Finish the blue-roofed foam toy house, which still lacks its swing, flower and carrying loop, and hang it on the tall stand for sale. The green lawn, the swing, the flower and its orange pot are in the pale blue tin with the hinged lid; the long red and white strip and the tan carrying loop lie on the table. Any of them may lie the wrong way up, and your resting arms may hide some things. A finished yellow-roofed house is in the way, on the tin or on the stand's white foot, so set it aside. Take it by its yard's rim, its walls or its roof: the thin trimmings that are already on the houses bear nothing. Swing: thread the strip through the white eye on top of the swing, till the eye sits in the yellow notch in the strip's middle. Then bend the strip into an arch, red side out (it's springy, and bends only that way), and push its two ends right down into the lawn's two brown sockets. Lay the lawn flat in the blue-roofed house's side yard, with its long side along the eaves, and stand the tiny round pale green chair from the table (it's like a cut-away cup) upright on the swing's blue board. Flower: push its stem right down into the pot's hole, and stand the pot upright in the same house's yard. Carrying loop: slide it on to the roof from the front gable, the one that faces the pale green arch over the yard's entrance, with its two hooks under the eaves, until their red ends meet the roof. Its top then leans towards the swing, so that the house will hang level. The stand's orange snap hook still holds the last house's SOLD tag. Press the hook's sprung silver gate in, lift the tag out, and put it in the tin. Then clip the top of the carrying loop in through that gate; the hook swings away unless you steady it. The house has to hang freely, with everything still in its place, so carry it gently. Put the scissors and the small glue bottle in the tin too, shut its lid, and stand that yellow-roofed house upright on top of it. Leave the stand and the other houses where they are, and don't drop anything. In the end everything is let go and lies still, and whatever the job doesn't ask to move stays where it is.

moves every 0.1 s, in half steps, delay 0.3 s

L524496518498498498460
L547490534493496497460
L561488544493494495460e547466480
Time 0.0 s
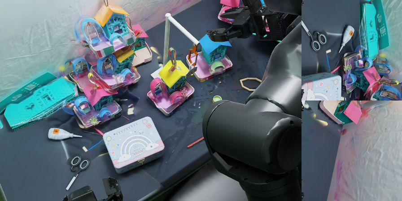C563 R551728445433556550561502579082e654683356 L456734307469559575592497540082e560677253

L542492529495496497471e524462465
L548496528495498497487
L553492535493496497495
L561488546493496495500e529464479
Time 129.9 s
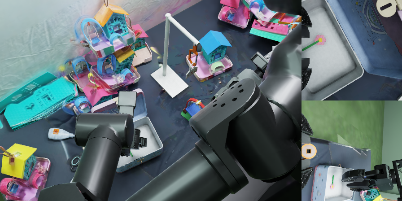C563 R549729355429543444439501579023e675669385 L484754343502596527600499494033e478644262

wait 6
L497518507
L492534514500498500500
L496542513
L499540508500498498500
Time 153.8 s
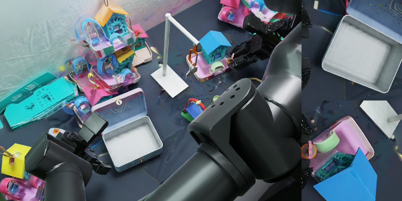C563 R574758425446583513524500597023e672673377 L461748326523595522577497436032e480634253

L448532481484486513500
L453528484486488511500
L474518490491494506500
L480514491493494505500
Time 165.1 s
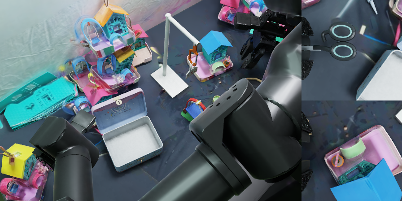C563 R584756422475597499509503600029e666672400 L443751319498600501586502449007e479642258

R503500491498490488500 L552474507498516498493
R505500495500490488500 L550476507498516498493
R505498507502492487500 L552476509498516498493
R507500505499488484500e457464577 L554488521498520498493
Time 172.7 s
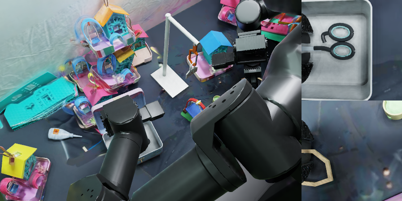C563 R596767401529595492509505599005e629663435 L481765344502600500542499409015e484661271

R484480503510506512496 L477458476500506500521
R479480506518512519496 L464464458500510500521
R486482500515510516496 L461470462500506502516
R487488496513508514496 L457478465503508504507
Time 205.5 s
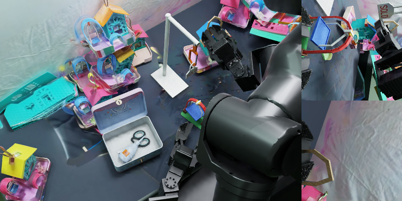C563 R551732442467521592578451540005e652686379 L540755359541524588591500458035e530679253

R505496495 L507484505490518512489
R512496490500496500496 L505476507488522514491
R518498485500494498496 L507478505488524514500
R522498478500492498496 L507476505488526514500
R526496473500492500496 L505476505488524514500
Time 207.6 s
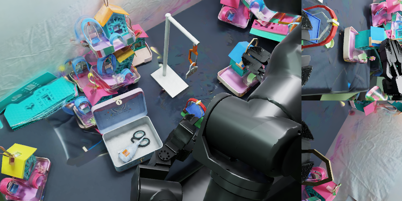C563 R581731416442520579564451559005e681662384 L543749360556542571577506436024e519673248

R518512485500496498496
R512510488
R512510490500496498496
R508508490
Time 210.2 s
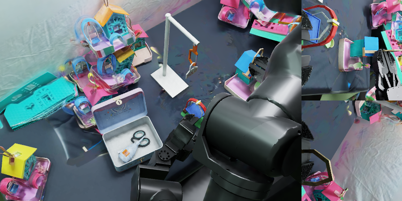C563 R587738411438521576560451563005e681662384 L543749360556542571577506436024e519673248

R502502500500500500514 L518514521500500500494
R510498490500500500512 L521512525
R519494478500500500506 L514510522
R534494460 L511508518
R544494448496498501500 L511508516
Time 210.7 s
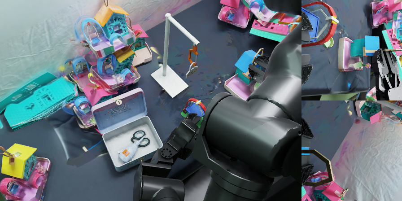C563 R587738411438521576561451563014e681662384 L545751362557542571576505436020e520674250

R554512448485492497513 L509508517
R557528455479486494512e522462510 L507508517
R540522473485490495510e515474505 L504504511
R543524478485492495500 L501500506
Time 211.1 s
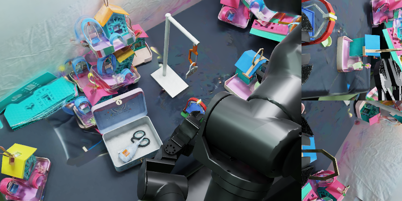C563 R594736403437522574560453565019e683659383 L547753365557542570576505435019e522677252

R541526477481490497500
R544528474481488495500 L499500504
R525516483487492496500 L499500504
R522514488491494497500 L499500504500498502481
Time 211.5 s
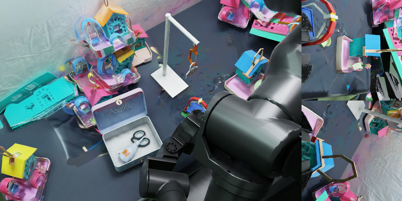C563 R602741397432533566553460575029e686653385 L548754367557542570576505435019e522678253

R520514486489494498500 L498500502500498502481
R524516486491494495500 L499498504502498500487
R518510489493496497500 L497498505
R514510489494496499500 L497498505
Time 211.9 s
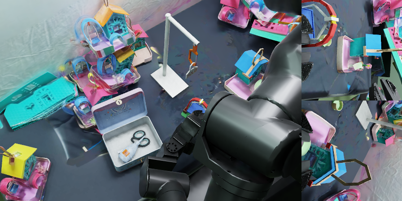C563 R607745394429540559548467581030e687651389 L549754367557543570576505435009e522678253

R513508492494498499500 L497498505
R513508494496498499500 L497498505
R509506494496498499500 L497498505
R511506494496496499500 L497498505
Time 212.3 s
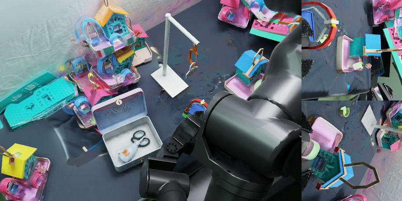C563 R611747392428544554545470584030e687650390 L549754367557542570576505435004e523678253

R511506494496496499500 L499498504
R509506494
R506502497
hold
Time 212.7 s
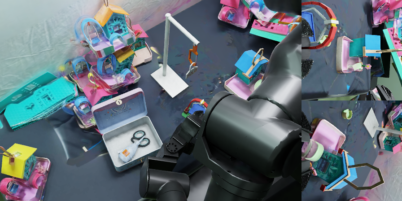C563 R612748391428546552544472586030e687649391 L548754367557542571576505436004e523678253

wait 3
L500490500
L500478500
L498466498
L497460496
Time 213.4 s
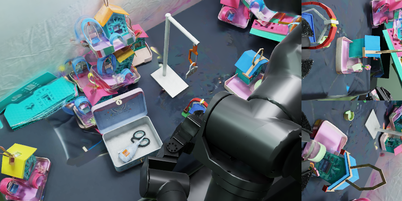C563 R613748391427546551543473586030e687649391 L548753367557542571577506436004e522678253

L509458503
L522460510
L542464521502504498497
L555468527504506497497
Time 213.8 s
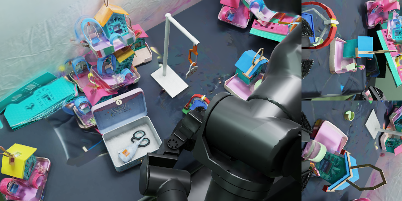C563 R613748391428546551543473586030e687649391 L549746368556542571577506436004e522676250

L540480519504504497497
L542482521504504497497
L552484527502506498497
L540484521502504498497
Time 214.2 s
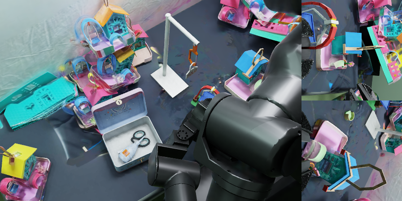C563 R613748391428546551543473586030e687649391 L556740372558540571575506435004e523676250

L540492519504504497497e527518516
L553498525501506496497e535524524
L572502530503508493497
L568512531503508495497
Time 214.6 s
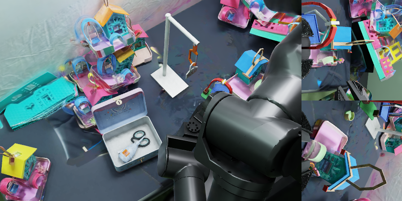C563 R613748391428546551543473586030e687649391 L564737377560538570574506433004e527679253

L564520529501508496497
L556518529502506498497
L547514522502506498497
L526508512
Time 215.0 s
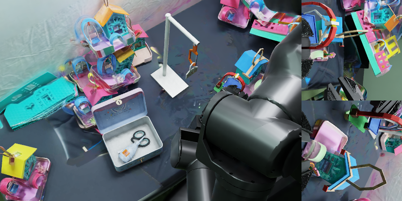C563 R613748391428546551543473586030e687649391 L576738383564535569572506431004e533684259

L518510511
L519512513502502500497
L521510515
L516510511
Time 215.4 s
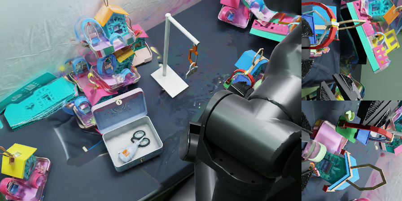C563 R613748391428546551543473586030e687649391 L584741387566534567570505429004e536687265

L511508506
L507508505
L503508506
L503508508
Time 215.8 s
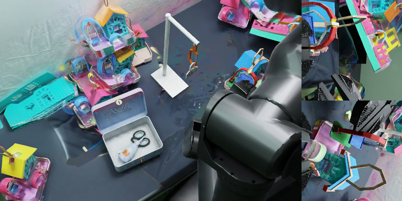C563 R613748391428546551543473586030e687649391 L587742389567533567570506428004e538688268

L505508507
L505508507
L505508505
L502504502
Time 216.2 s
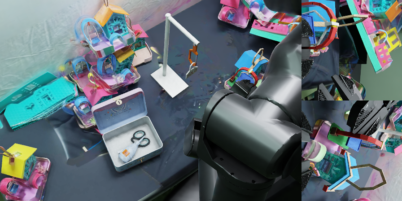C563 R613748391428546551543473586030e687649391 L588744391567533567570506428004e538689270

L500502500
hold
hold
hold
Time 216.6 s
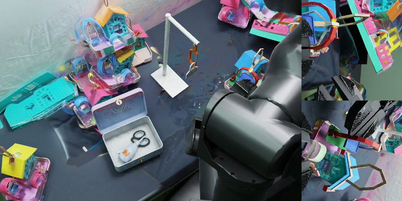C563 R613748391428546551543473586030e687649391 L588745392567533567570506428004e538689271

hold
L500506500
L502510500
L502510500
L502510500498502500497
L500510502
L502512502
L504512497498502502497
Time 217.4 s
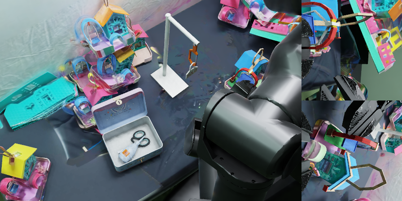C563 R613748391428546551543473586030e687649391 L588746392567533567569506428004e538689272

L504510497e485502507
L502510500e483502507
L500514500
L500512500498502500497
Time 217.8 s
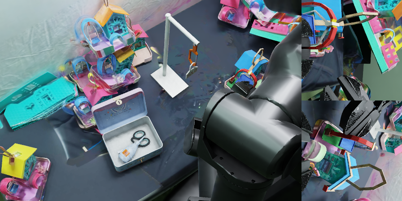C563 R613748391428546551543473586030e687649391 L589748392567534566569506428004e538690273

L500510500
L502506500
L506506499495502505497
L507504505492502510497
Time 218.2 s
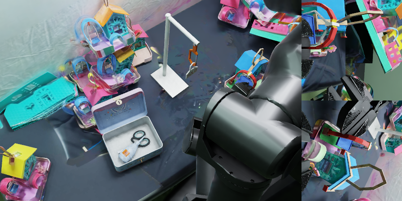C563 R613748391428546551543473586030e687649391 L588751392567535566568506427004e536690274

L507502505495502505497
L506504499
L503508495
L503508495e487500504
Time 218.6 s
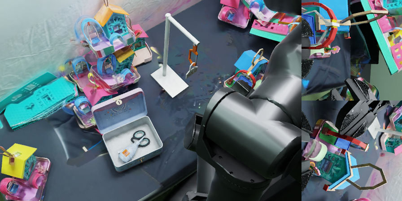C563 R613748391428546551543473586030e687649391 L588752393565540564568506427004e536690275

L503510495e485500505
L499512496
L499512496
L500500500500500500497
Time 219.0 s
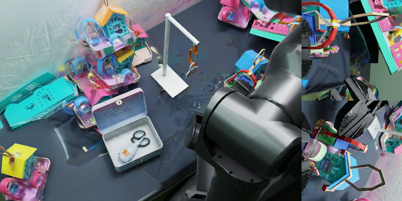C563 R613748391428546551543473586030e687649391 L589752393566539564568506427004e536691276

hold
hold
hold
L500502500500500500514
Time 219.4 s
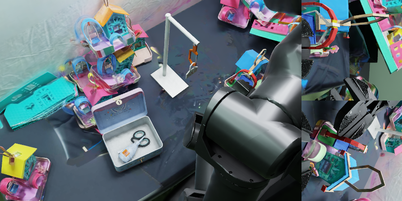C563 R613748391428546551543473586030e687649391 L589752394566539564567506426004e535691276

L500502500500500500512
L500502500500500500510
hold
hold
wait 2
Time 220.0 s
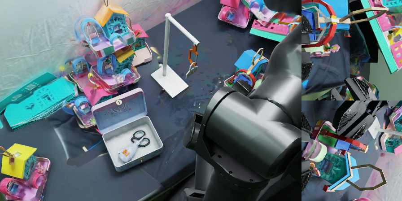C563 R613748391428546551543473586030e687649391 L589753393566539564567506426014e534691276

hold
L490492490
L480488481
L478490478
L489496484
L493496485
